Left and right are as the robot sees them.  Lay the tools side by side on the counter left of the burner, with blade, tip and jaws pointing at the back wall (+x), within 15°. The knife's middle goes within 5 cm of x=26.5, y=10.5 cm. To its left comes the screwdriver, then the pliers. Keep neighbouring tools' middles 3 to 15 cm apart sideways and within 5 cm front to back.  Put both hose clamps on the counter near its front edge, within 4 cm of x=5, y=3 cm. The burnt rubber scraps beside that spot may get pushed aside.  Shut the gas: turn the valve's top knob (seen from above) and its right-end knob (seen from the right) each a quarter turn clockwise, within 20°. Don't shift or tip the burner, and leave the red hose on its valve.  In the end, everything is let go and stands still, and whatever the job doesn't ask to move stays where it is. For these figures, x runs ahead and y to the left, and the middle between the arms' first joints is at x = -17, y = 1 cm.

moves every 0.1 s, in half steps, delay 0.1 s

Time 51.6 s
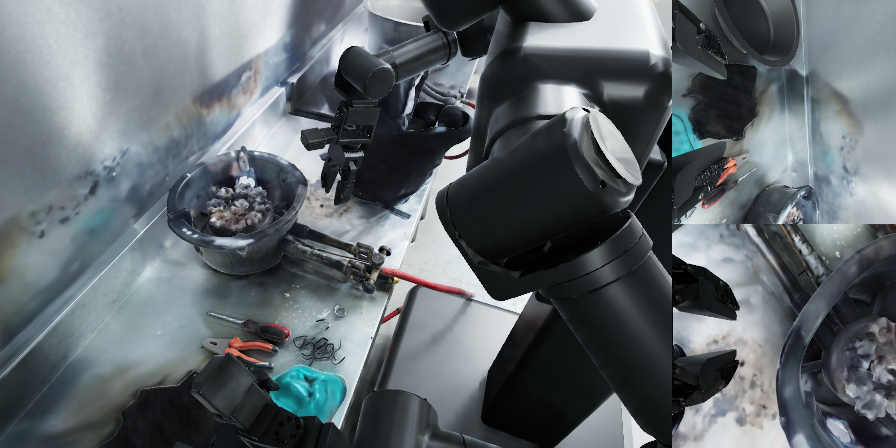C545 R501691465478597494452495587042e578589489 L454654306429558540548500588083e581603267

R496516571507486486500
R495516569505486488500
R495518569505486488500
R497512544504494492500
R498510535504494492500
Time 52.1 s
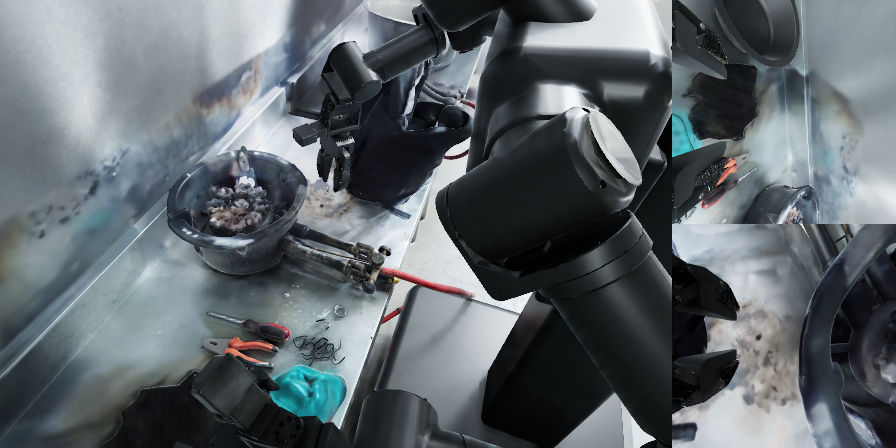C545 R500694481489599497442496581042e572586490 L454654306429558540548500588083e581603267

R498510538504492492500
R497510544505492491500
R500508528503496495500
R497506521502496496500
R498506523502496496500
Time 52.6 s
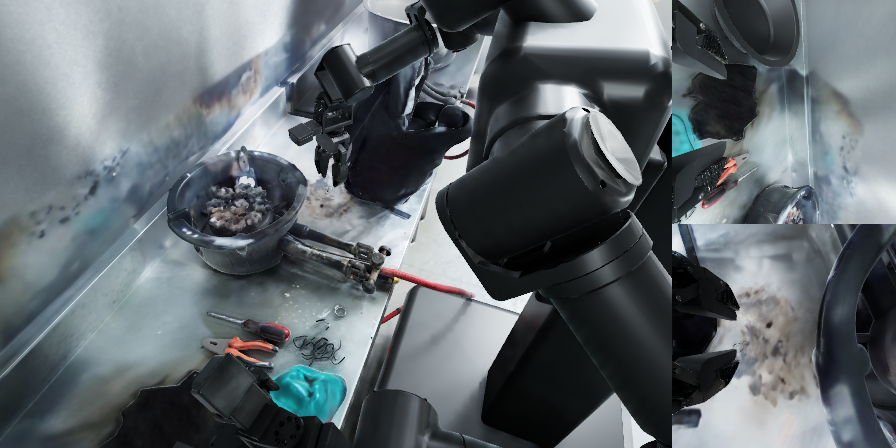C545 R500696488495600498437498578042e568585489 L454654306429558540548500588083e581603267

R498506523502498496500
R500504518502498496500
R498504517502496496500
R497504515
R497504515502498496500
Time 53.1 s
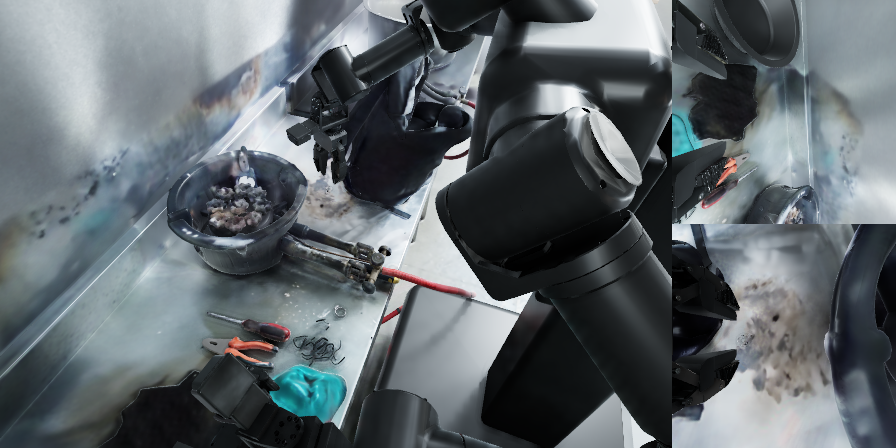C545 R499698492499600499435500576042e565585488 L454654306429558540548500588083e581603267

R500504513
R498502507
R501500504
hold
hold
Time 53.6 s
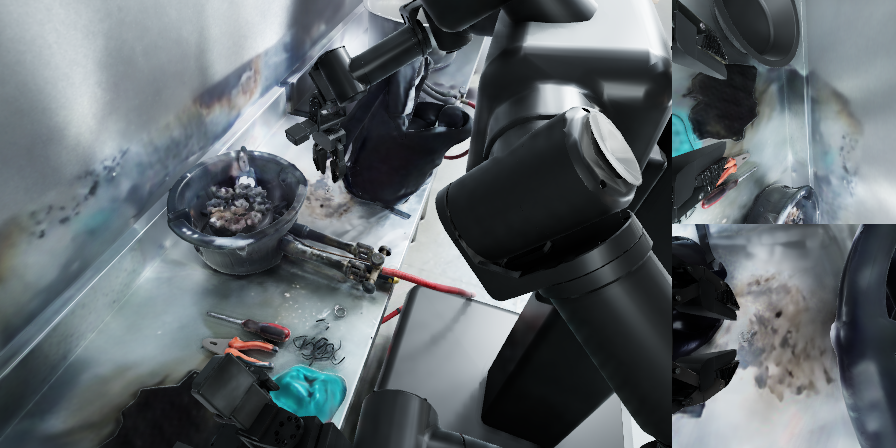C545 R499698494499600500434500575042e563586487 L454654306429558540548500588083e581603267

hold
R500514503
R499528506
R504546505
R507554505
R507546502
R505534503
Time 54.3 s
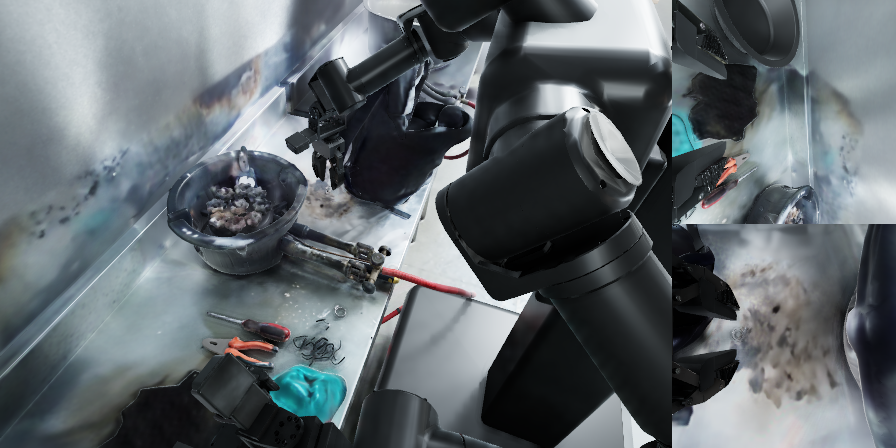C545 R499707494500600499434500575042e562589485 L454654306429558540548500588083e581603267

R503518503502500499460
R505508503502500499460
R505504503500500500466
R504502502500500500484
R505502503502500499483
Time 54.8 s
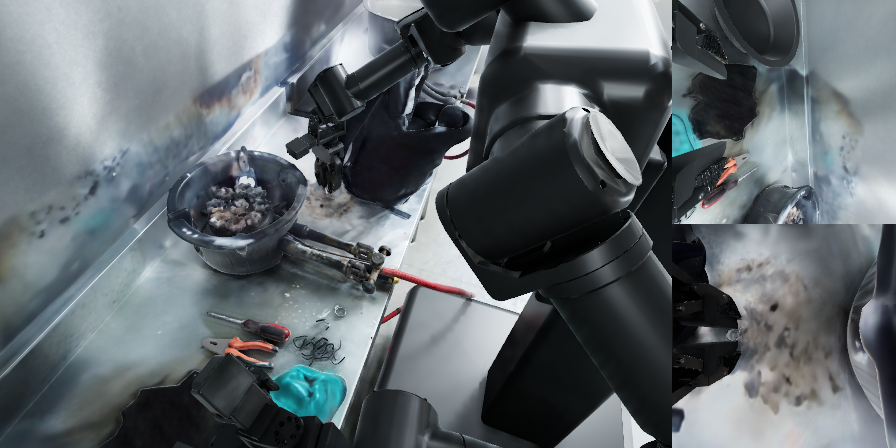C545 R498709494499600499434500575018e561591484 L454654306429558540548500588083e581603267

R505502503502500499483
R505492503
R504480502
R503452503
R498430501
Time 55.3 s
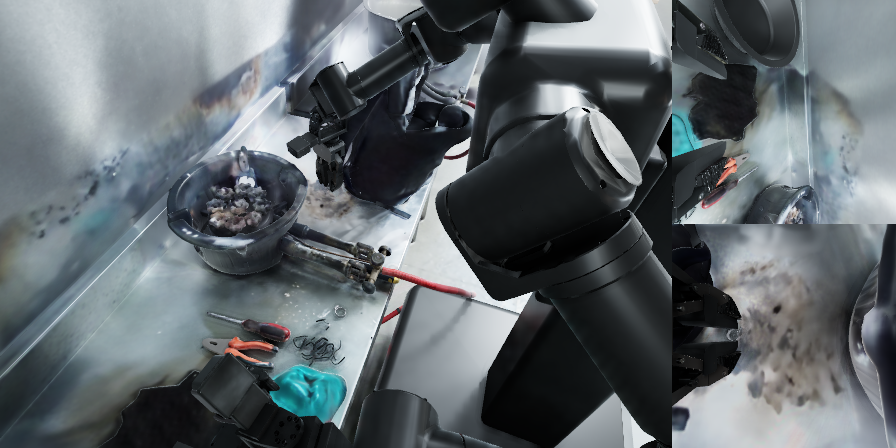C545 R500705495501600501434500575018e562589485 L454654306429558540548500588083e581603267

R491450495
R490480490
R494496492
R496498495
R496498495
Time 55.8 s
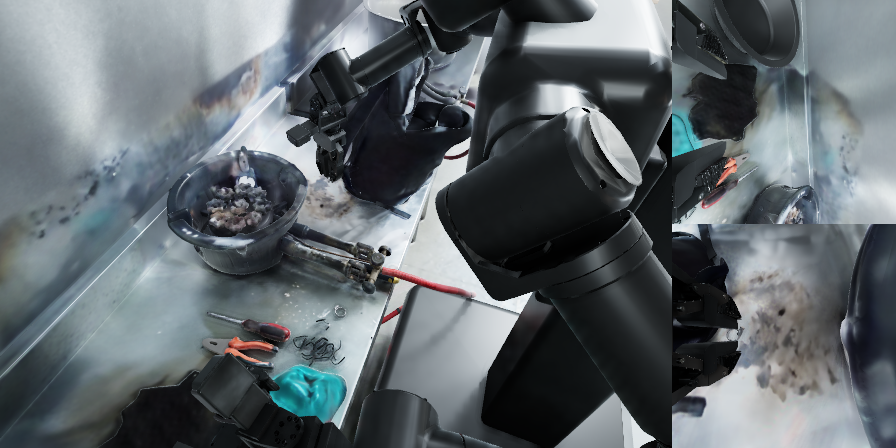C545 R499699495500600500434500575018e564586488 L454654306429558540548500588083e581603267

R495498497
R496498498
R496498498
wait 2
R502498490498504501490
R505496481498508501490
R509490461500514503490
R514488444498520504490
R515484430495524507490
R514482432494526508490
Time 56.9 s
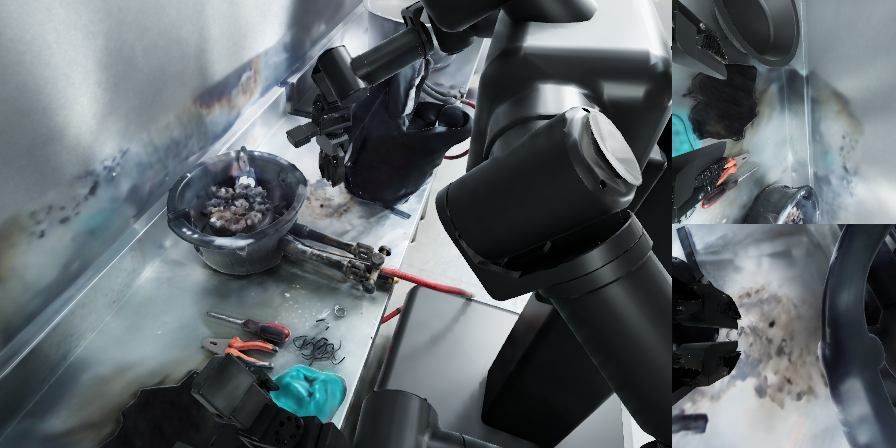C545 R502696482496600498448500586018e568588488 L454654306429558540548500588083e581603267

R512480433493526511490
R509478433492526512490
R511478431490528513490
R511478434490528513490
R512480436490530510490
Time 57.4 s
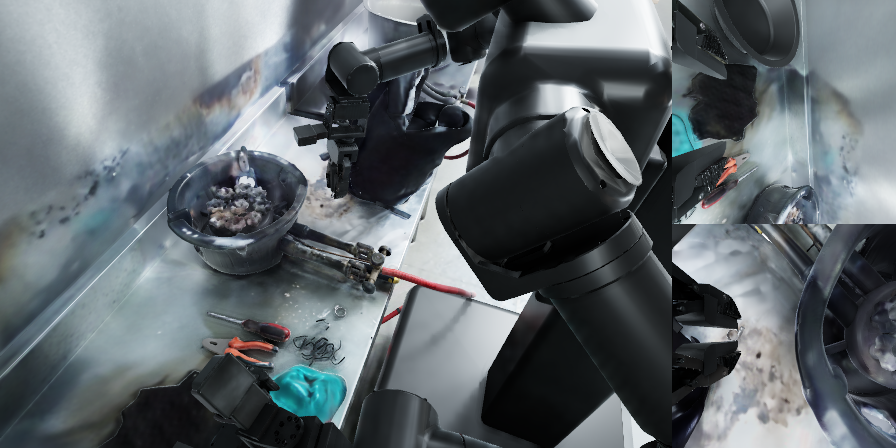C545 R504691466485599493469502595018e577594487 L454654306429558540548500588083e581603267

R510480437490530510490
R509482433489530509490
R509484433489530509490
R509486433489530499490
R514488432488528489490
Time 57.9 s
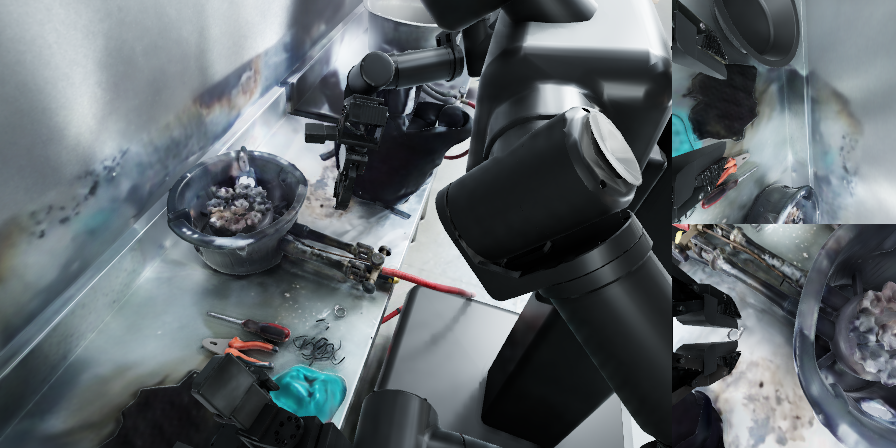C545 R507686446479597488498511599018e584602482 L454654306429558540548500588083e581603267

R506486432492520484490
R509486438495512478490
R506482435498508481490
R506480438501508486490
R509478436504508489490
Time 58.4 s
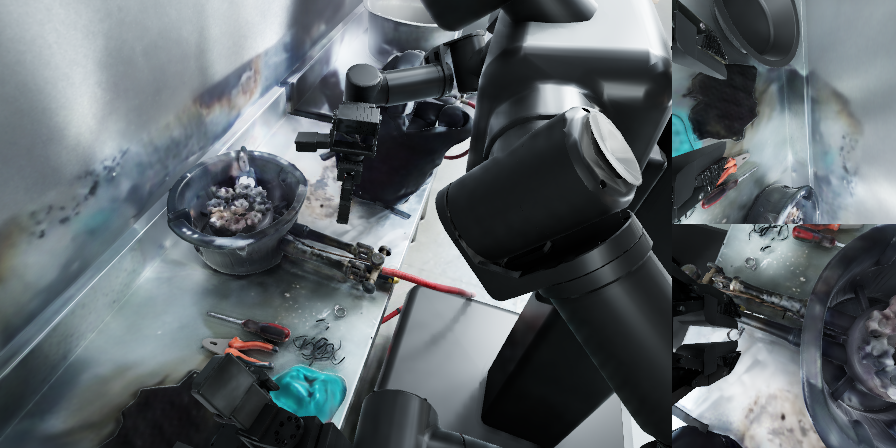C545 R509682432492599487511514598018e578607478 L454654306429558540548500588083e581603267

R509474433504508492490
R510476430502508493490e475498498
R510478430503508495490e472494500
R511480434506508495490
R513482427503508495490
